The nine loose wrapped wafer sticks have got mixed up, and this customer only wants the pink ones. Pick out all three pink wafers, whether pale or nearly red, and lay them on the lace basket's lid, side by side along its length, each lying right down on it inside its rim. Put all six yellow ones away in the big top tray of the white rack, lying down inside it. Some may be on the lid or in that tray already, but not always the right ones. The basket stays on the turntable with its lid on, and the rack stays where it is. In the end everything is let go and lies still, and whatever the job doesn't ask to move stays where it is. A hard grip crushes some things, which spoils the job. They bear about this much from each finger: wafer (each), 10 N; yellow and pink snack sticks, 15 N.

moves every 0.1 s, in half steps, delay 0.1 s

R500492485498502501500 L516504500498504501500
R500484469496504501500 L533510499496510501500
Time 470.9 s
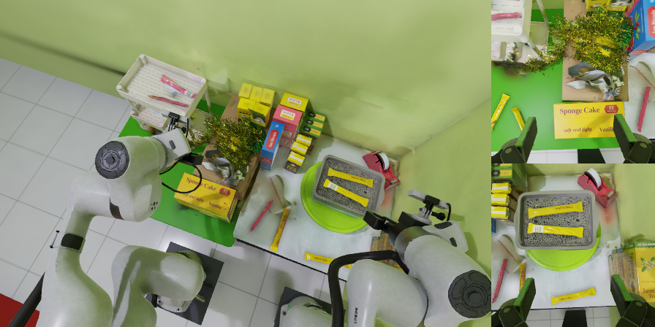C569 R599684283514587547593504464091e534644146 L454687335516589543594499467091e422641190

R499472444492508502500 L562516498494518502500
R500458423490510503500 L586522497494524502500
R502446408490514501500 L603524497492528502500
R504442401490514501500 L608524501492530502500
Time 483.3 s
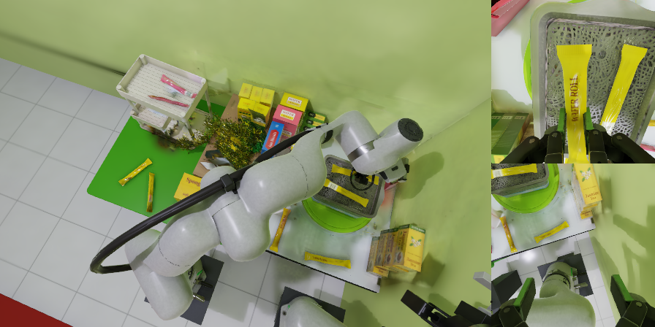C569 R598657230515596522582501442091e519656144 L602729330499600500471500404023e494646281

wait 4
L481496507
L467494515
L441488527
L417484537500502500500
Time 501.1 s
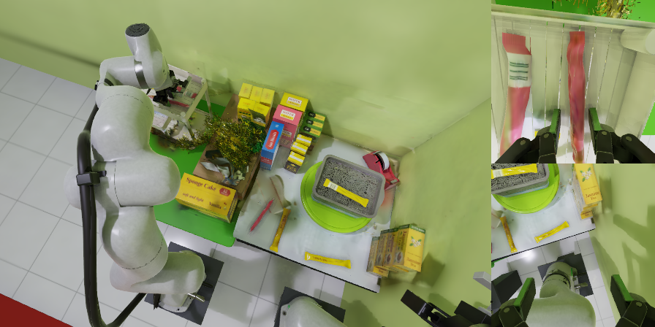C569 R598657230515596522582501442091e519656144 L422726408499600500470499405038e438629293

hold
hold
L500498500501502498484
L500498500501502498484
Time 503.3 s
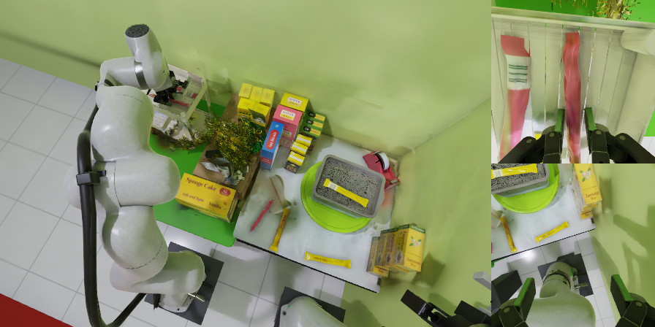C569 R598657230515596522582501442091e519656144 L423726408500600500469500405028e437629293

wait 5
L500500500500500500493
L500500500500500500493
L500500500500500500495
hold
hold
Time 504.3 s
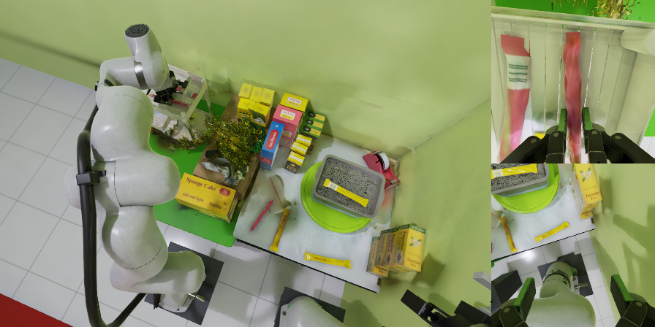C569 R598657230515596522582501442091e519656144 L423726408500600500469500405021e437629293

hold
L500490500
L500480500
L500458500
L500438500
L500430500
L499432502
L497450503
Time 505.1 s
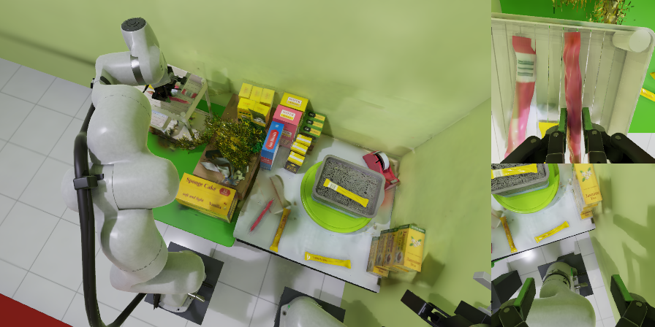C569 R598657230515596522582501442091e519656144 L423719407500600500469500405021e437628291

L497468503
L497484503
L497492503
L497494503
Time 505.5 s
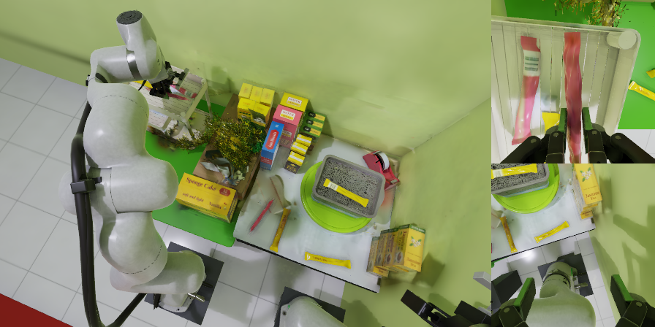C569 R598657230515596522582501442091e519656144 L423714407501600500469501405021e437627290

L497494505
L497496505
L495498505
L495502505
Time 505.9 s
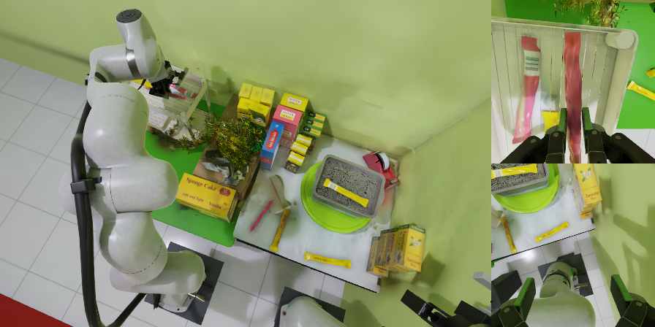C569 R598657230515596522582501442091e519656144 L423713407501600500469500405021e437627290

L495504505
L495504505
L497504503
L497504503
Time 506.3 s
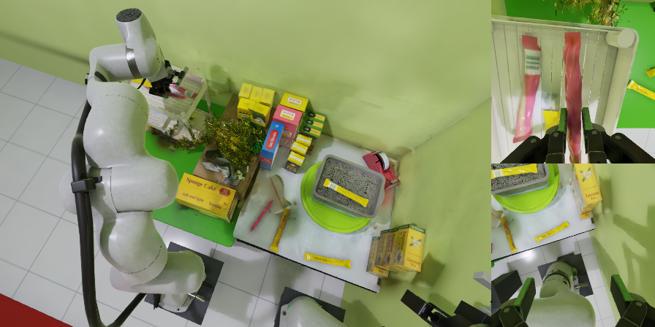C569 R598657230515596522582501442091e519656144 L423713407500600500469500405021e437627290

hold
hold
hold
hold
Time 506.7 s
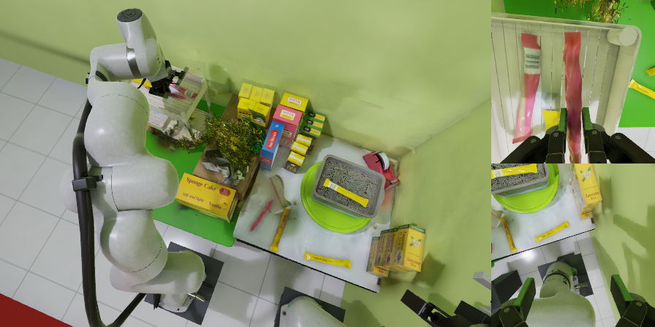C569 R598657230515596522582501442091e519656144 L423714408500600500469500405021e437627291

hold
L501472498
L503444497
L529444486
L555456474
L579476462
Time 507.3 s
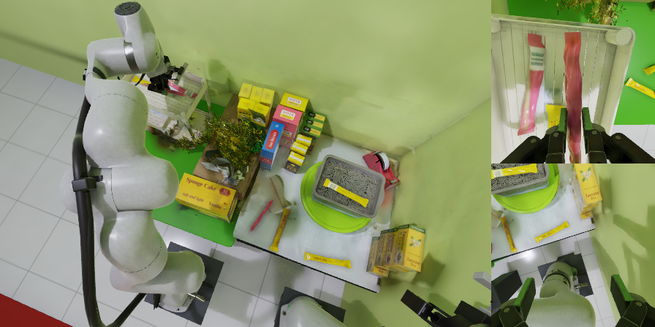C569 R598657230515596522582501442091e519656144 L424708408500600500469499405021e437627290

L593490454
L597498444500502500500
L595502439
L591500438
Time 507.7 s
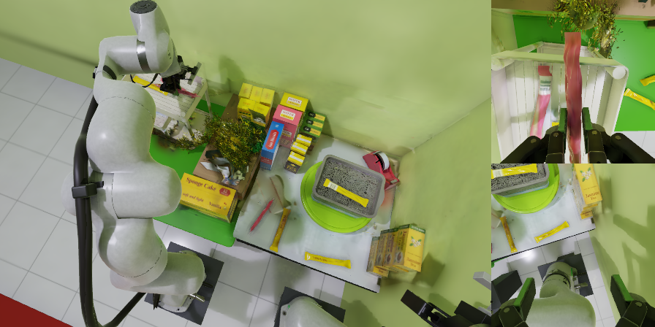C569 R598657230515596522582501442091e519656144 L437706405500600499469499405021e440625287

L589500438
L587500441504502501500
L589502445506502500500
L589504447506502500500
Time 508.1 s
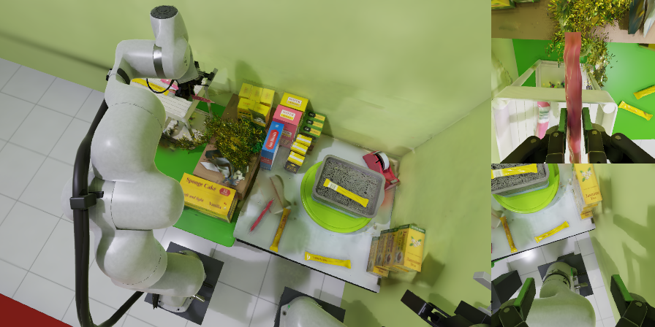C569 R598657230515596522582501442091e519656144 L450706398499600497468497405021e442623282

L589506447506502500500
L588506449506502498500
L588508449508502498500
L586508450508502498500
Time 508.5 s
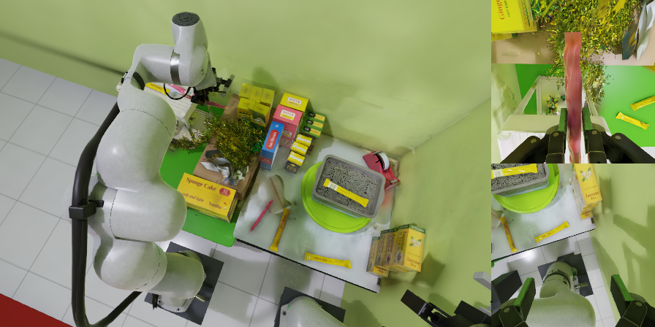C569 R598657230515596522582501442091e519656144 L464706392499600497467497405021e444621278

L586510450508502498500
L586510450506502498500
L586510450506502498500
L586512451506500500500
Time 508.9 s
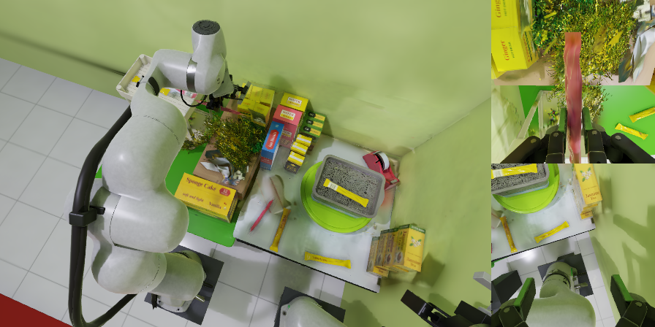C569 R598657230515596522582501442091e519656144 L477707386499600497466497406021e446620275

L584514452506500500500
L585514454508500498500
L585516454508502498500
L585516454508502498500
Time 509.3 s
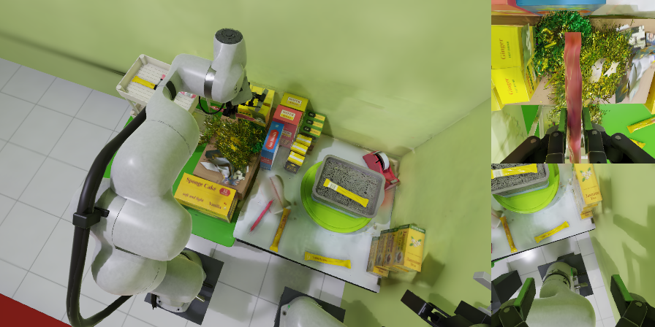C569 R598657230515596522582501442091e519656144 L491708381499600497466497406021e448620273

L584514452506502498500
L584514452506500498500
L583516454506500498500
L584518458506500498500
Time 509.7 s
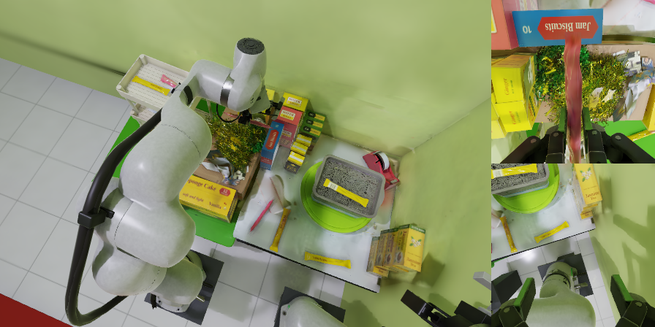C569 R598657230515596522582501442091e519656144 L504710375498600497465497406021e451620272

L584520460505502496500
L587522462505502496500
L589524463505502496500
L590524465
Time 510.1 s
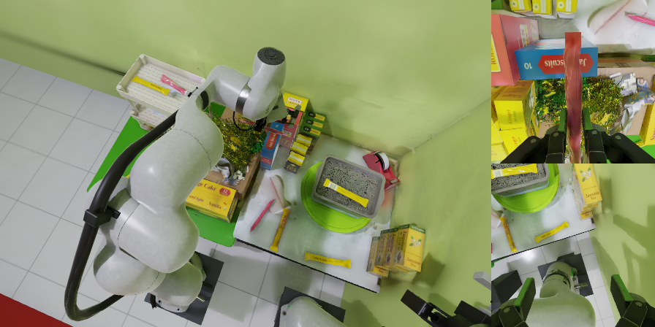C569 R598657230515596522582501442091e519656144 L516711368499600498465498406021e453620272

L592524466
L593522468
L595520470
L596518472
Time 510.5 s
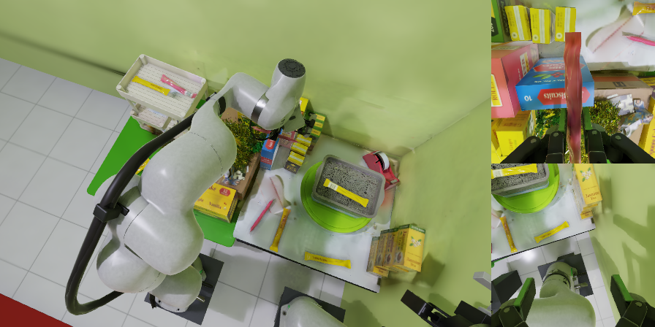C569 R598657230515596522582501442091e519656144 L529714362498600498464498407021e456621272

L598518473
L598518473503502497500
L601518474
L601520474
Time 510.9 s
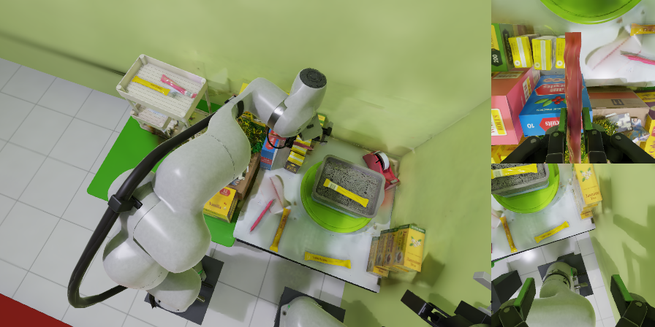C569 R598657230515596522582501442091e519656144 L541715356498600499464498407021e460623274

L600520472
L600520472
L602520470
L602518470501502498500
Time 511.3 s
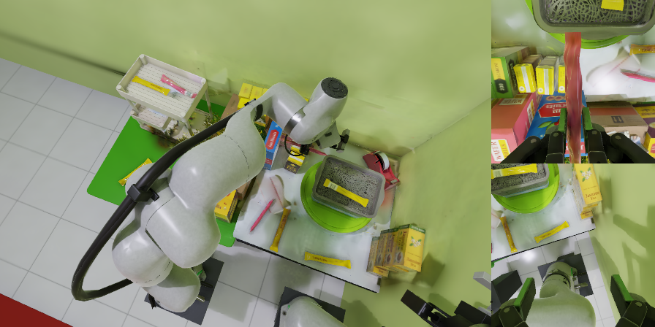C569 R598657230515596522582501442091e519656144 L555718351499600500463499407021e465625277

L601518468
L599518469
L599518467
L598518465
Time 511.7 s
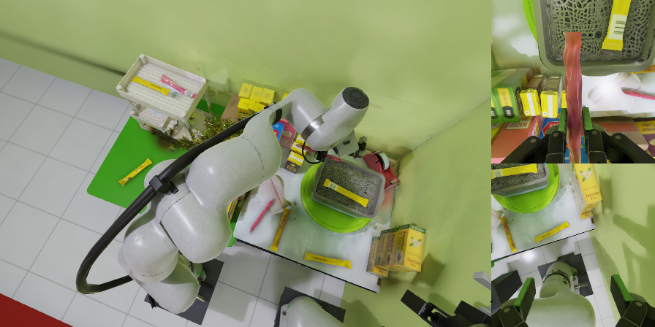C569 R598657230515596522582501442091e519656144 L568720346500600500463500407021e472629280

L598518465498502501500
L598518465
L600518464
L600518464
